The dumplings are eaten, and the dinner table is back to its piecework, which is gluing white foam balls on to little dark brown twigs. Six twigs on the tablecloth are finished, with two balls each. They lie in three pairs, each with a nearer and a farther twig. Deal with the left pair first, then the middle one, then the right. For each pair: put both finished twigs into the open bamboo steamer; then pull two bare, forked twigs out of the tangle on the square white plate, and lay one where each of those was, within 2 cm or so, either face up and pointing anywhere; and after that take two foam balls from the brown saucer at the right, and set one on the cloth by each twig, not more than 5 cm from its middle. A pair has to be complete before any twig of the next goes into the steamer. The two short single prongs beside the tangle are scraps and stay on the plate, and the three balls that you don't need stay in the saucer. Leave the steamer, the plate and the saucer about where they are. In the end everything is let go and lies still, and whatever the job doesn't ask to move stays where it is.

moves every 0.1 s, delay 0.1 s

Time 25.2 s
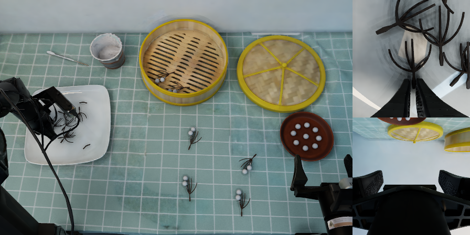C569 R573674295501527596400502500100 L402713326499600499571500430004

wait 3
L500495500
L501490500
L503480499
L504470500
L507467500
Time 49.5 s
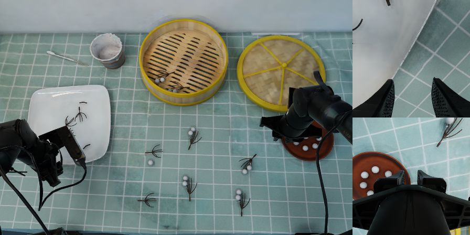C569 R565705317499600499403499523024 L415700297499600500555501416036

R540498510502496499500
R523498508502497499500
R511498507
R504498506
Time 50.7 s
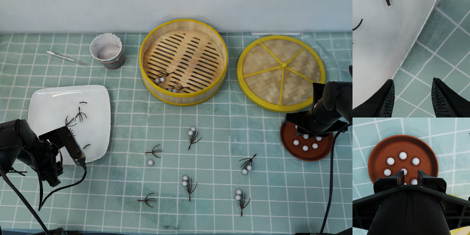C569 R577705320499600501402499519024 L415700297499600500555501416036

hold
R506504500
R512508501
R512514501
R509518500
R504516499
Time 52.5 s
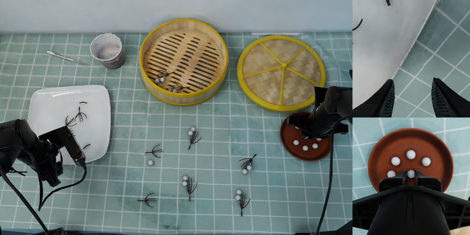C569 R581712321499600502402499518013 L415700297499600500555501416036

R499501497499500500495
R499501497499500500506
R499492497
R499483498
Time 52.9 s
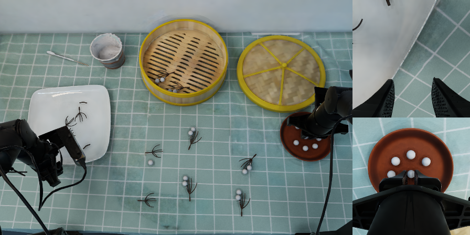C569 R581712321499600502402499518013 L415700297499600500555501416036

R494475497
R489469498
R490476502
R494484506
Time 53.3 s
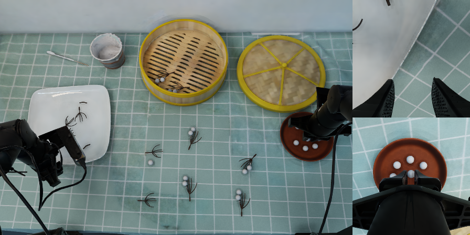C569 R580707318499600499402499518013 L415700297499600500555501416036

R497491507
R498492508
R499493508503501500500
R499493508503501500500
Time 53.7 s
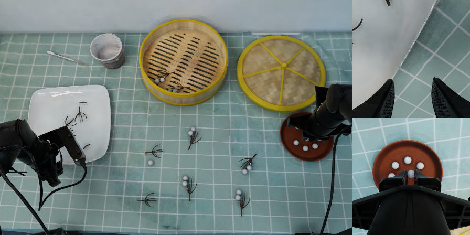C569 R579705317499600499402499518013 L415700297499600500555501416036

R499494507
R499496504
R499498502
hold
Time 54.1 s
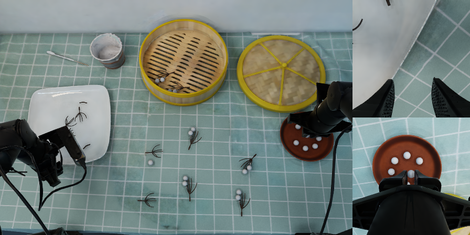C569 R579704319499600501402499519013 L415700297499600500555501416036

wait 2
R491500497500498500500
R483500494
R467500488500495500500
R455502482499494500500
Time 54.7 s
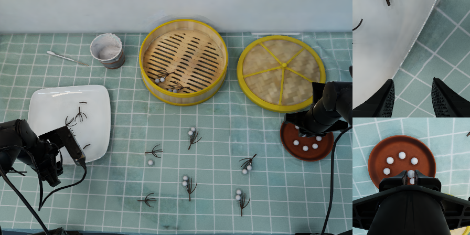C569 R575703319499600502401499516013 L415700297499600500555501416036

R442502477499492500500
R435502475499492500500
R431502473499491500500
R430502473499491500500
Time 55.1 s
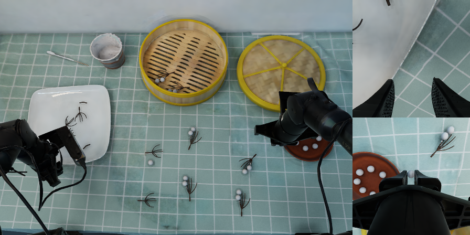C569 R555703312499600501400499506013 L415700297499600500555501416036

R431501473500491500500
R430501475500492500500
R430502475499492500500
R431504474499491499500
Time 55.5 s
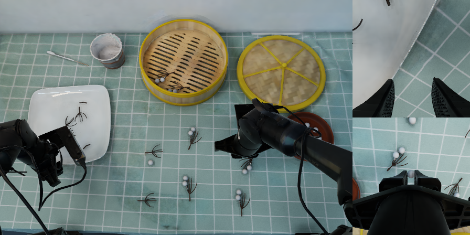C569 R530702304497600502400498495013 L415700297499600500555501416036

R431504474499491499500
R431504474499491499500
R431504474499491498500
R432505474499491498500
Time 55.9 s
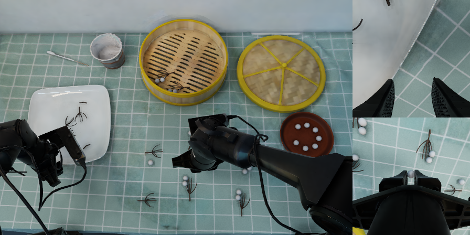C569 R505701296496600501401497483013 L415700297499600500555501416036

R433507474499491498500
R434509475499491498500
R445519480499492498500
R457527483499493498500
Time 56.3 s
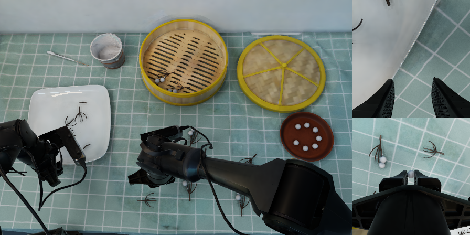C569 R480703288496600501404496472013 L415700297499600500555501416036

R477531490499495498500
R491529496500497498500
R498520500
R498513502
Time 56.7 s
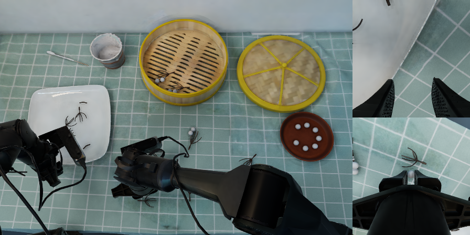C569 R473710283499600499406498467013 L415700297499600500555501416036

R500508502500499500514
R501507502500499499511
R501507502500499499505
R501507501
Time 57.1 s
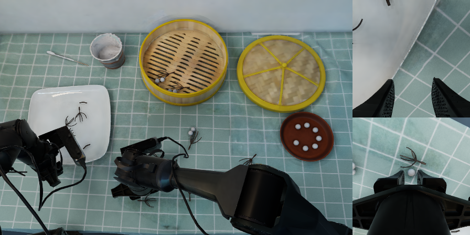C569 R472711283498600499406498467023 L415700297499600500555501416036

R500505501
R500503501
hold
hold
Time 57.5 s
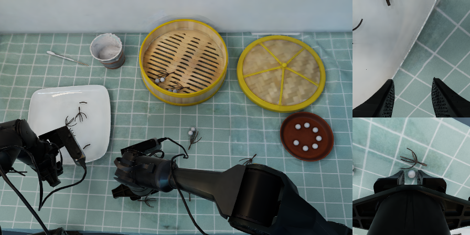C569 R472713283499600499406499467023 L415700297499600500555501416036

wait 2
R500494501
R501488501
R502480501
R503473501501499500500
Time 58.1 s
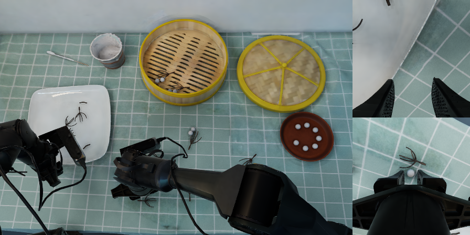C569 R472712284499600499406498466023 L415700297499600500555501416036

R520471508501494500500 L508500501500498500500
R536474515501489500500 L516500503500497500500
R556484523501484499500 L530501506500493500500
R567492528501482499500 L541501508500491499500
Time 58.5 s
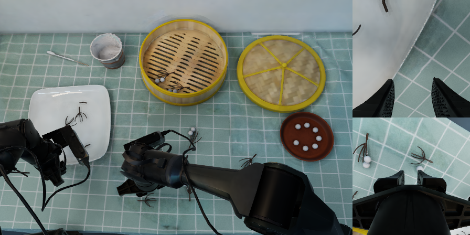C569 R479705286499600499409499459023 L419700297499600500556500417036

R571496531501480500500 L553502511500487499500
R571497531502479501500 L562502514501485499500
R571497530502479501500 L568502516501483499500
R570498530502479501500 L570502516501482499500
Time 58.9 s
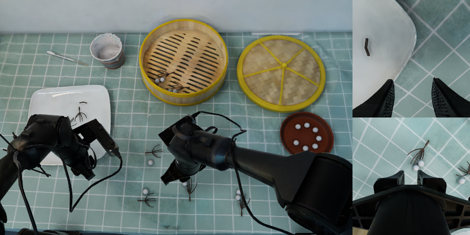C569 R503704295500600498420499440023 L436701300499600498564499424036

R570498530502479501500 L571502516501482499500
R571499529502478501500 L571502516501483499500
R571499529502478500500 L571502516501483499500
R571499528502478500500 L570502515501483500500
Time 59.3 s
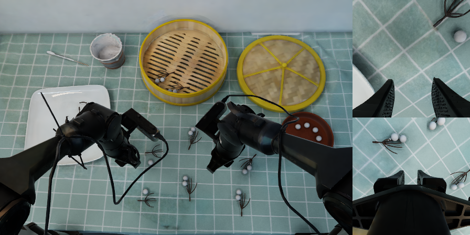C569 R527704304500600498436498423023 L460702305499600499577500436036

R571499528502478500500 L569502514501484500500
R572499527502478500500 L568502513500484500500
R567499525501479500500 L562501512500486500500
R563499523501481500500 L556501511500487501500
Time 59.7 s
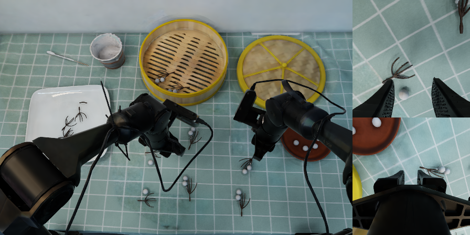C569 R551705313500600499456499410023 L485704310501600499587499451036

R549499519501485500500 L544501508500490501500
R538500516501488500500 L534500507501492501500
R521500509500493500500 L518499504501495501500
R509500504500496500500 L507499502
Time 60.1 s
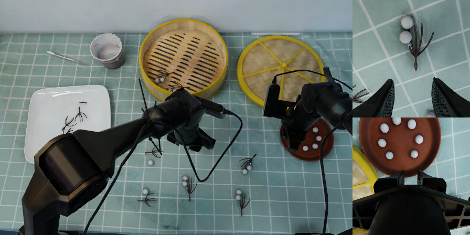C569 R567705319500600500472500404023 L500705313501600499592499461036

R502500501 L500499501
L499499501
L499498502
L499498502
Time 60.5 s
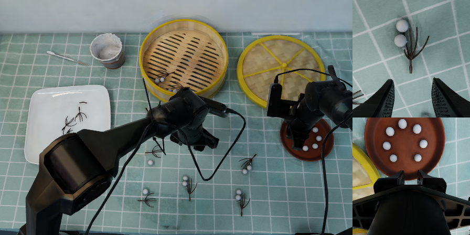C569 R568705320500600500475500403023 L501705313500600498593499463036

L499498501
hold
hold
hold
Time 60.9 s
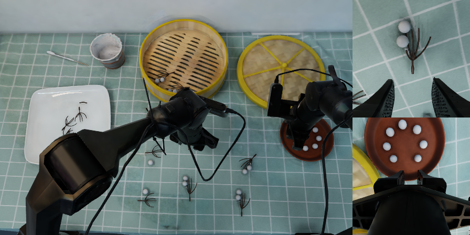C569 R569705320500600500475500403023 L500705313500600499593500463036

hold
L501507500500500500495
L502516499500500500495
L502523500500499500495
L501528499500499500495
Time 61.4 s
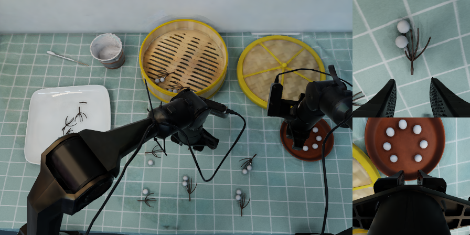C569 R569705320500600500474500403023 L501706313499600499593500463032

L500524499500499500495
L499518499500499500495
L500513500500500500495
L499510500500500500495
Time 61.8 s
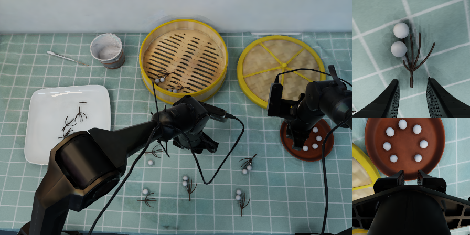C569 R569705320500600500474500403023 L501713313499600499593501463025

L499509499500500500495
L499507499500500500495
L499506499500500500495
L499506499500500500495
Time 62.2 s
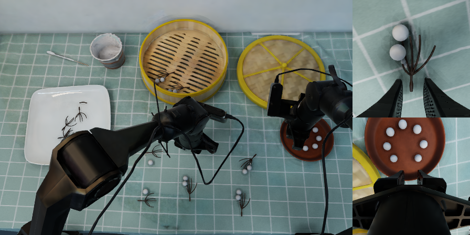C569 R569705320500600500474500403023 L501714313499600500593500463019

L499506499500500500495
L498506499499500500495
L498504499499500500495
L499502499500500500495
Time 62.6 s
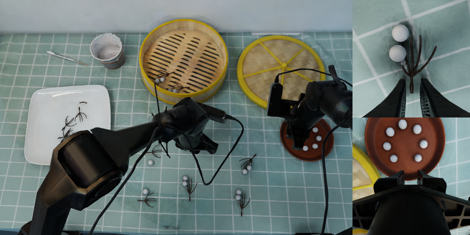C569 R569705320500600500474500403023 L501714313499600500593500463012

L499502499500500500495
L499502499500500500495
L500502499
L500502499
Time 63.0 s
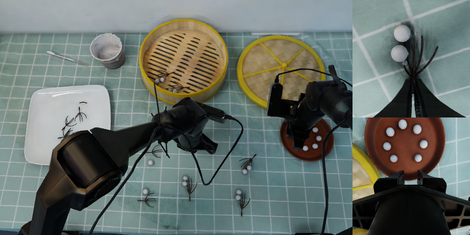C569 R569705320500600500474500403023 L501714313499600500593501463002

L500502499
hold
L500492499
L500483500
L499475505
L500466512
L502469512
L501476510
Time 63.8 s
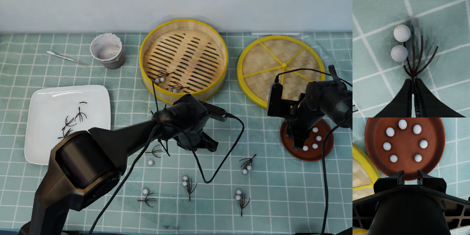C569 R569705320500600500474500403023 L501711314498600499593501463002

L501484506
L501487504
L501487504
L501487505
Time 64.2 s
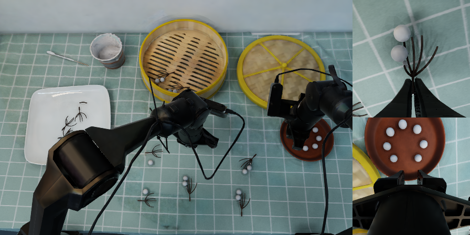C569 R569705320500600500474500403023 L501709315498600499593501463002

L501489504
L501492503
L500496501
hold
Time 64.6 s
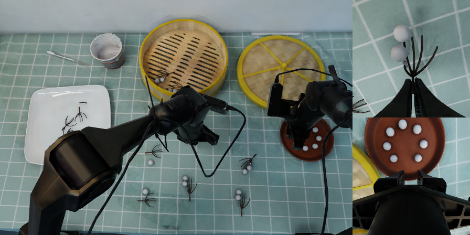C569 R569705320500600500474500403023 L501706316500600500593500463002

hold
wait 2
L501493505501500499500
L502485511502500498500
L503472523505500496500
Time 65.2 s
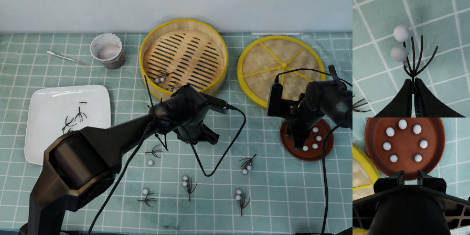C569 R569705320500600500474500403023 L501705317500600500593500463002

L505463532506500495500
L506460547508500494500
L506461558510500493500
L507475568511500494500
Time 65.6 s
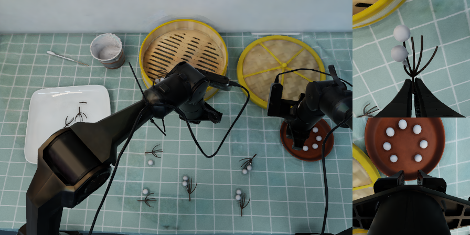C569 R569705320500600500474500403023 L504692329507599508593496464002

L507490573510500495500
L507514570507500497500
L506531565505500498500
L503546544501500501500
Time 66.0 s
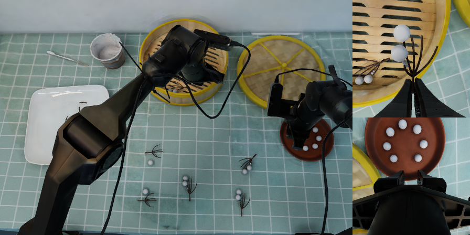C569 R569705320500600500474500403023 L507688353515597520593493464002

L502554524498501502500
L502545508496501503500
L503534502496501502500
L504518501
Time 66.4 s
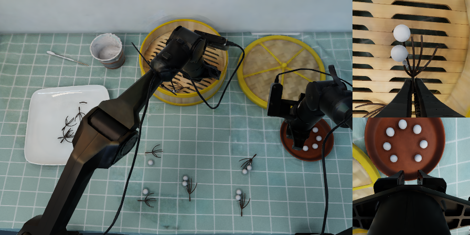C569 R569705320500600500474500403023 L506704362512598518593495464002

L504509499
L504505499
L503504499
L503504498
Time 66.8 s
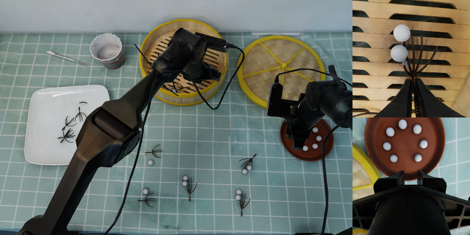C569 R569705320500600500474500403023 L507706362511598517593496464002

L503505498
L503504498
L502503499
hold
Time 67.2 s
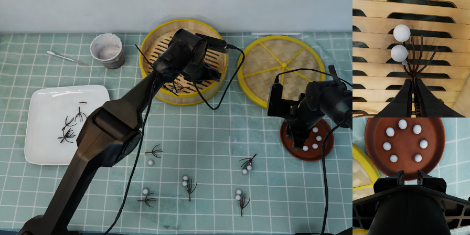C569 R569705320500600500474500403023 L507707362511598516593495464002

hold
hold
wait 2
L500499500500500500515
L500498500500500500515
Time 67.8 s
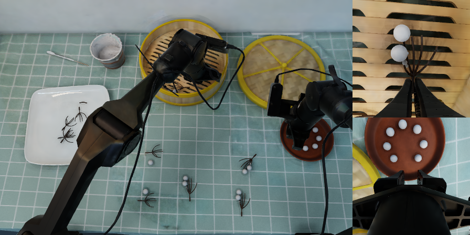C569 R569705320500600500474500403023 L507707362512598516593495464004

L500490500502500499510
L500482500503500498500
L499465495504497497500
L500449491504495495500
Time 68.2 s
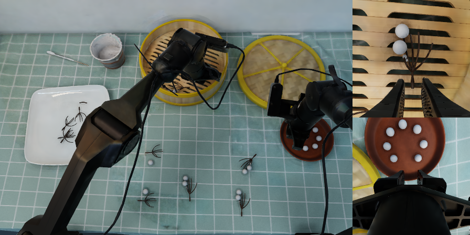C569 R569705320500600500474500403023 L507705362512598517593495464016

L499453468501492497508
L497465445497491499508
L496487428494490501509
L496502424493490502505
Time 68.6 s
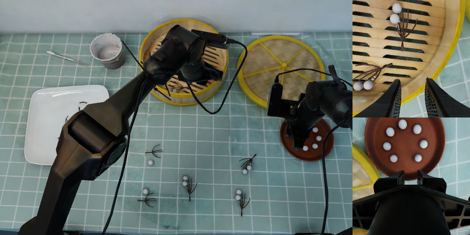C569 R569705320500600500474500403023 L506690349514598517595492471024

L495511425494490502507
L493515426494489502505
L493517427495489503507
L493518427495489503505
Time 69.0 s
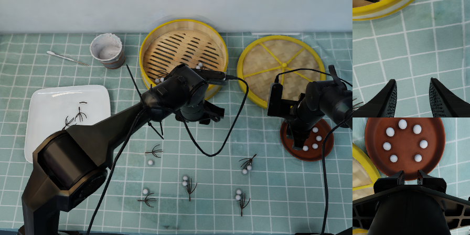C569 R569705320500600500474500403023 L504693322509599508598493482032

L493519427495489504500
L493520427495489504500
L493519432496490504500
L493518436496491504500
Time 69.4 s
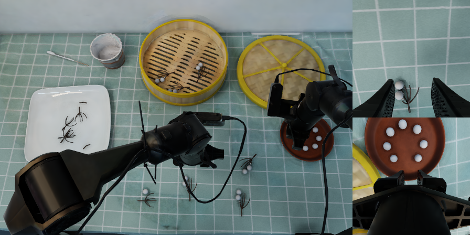C569 R569705320500600500474500403023 L502700297503600502600497494035

L494514449498492503500
L495511460499493502500
L496506478500495501500
L497502492
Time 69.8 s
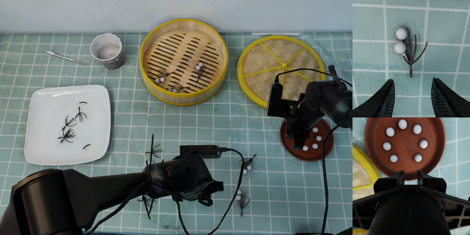C569 R569705320500600500474500403023 L501704279499600498600501501035

L497500499
L497500500
L497500500
L497501500
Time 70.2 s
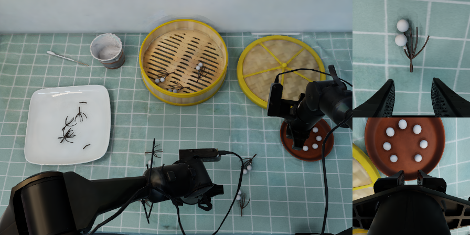C569 R569705320500600500474500403023 L501704278499600498600501503035

L498501501
hold
hold
hold
